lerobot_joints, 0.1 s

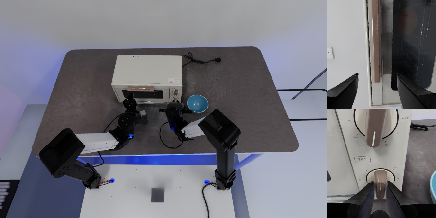R joints 42 109 43 46 41 17, 407 -89 78, 95 -2 -30, -4 -100 -6, 16. L joints -43 88 29 56 -42 88, 359 126 186, 100 -2 -4, -4 1 -100, 50. Camera -128 -34 917, 50 1 -86, 1 -100 -1
{"right_j1.pos": 42.4, "right_j2.pos": 108.5, "right_j3.pos": 42.9, "right_j4.pos": 45.8, "right_j5.pos": 41.0, "right_j6.pos": 17.4, "right_grip.pos": 18, "left_j1.pos": -42.6, "left_j2.pos": 88.1, "left_j3.pos": 28.9, "left_j4.pos": 56.2, "left_j5.pos": -41.5, "left_j6.pos": 87.7, "left_grip.pos": 57}

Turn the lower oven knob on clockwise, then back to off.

{"right_j1.pos": 42.3, "right_j2.pos": 108.5, "right_j3.pos": 43.3, "right_j4.pos": 44.8, "right_j5.pos": 41.4, "right_j6.pos": 10.8, "right_grip.pos": 45, "left_j1.pos": -42.6, "left_j2.pos": 88.1, "left_j3.pos": 28.9, "left_j4.pos": 56.2, "left_j5.pos": -41.5, "left_j6.pos": 87.7, "left_grip.pos": 57}
